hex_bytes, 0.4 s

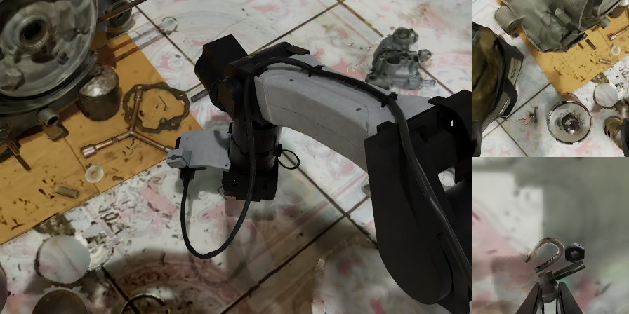R 66 701 371, 1 100 0, 8 0 100, 12. L -332 415 271, 2 90 44, 100 -3 2, 98. Camera 714, 6 85 52, 100 -7 0

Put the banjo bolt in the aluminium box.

74584C5617C28427FFEAF800800800800800800000
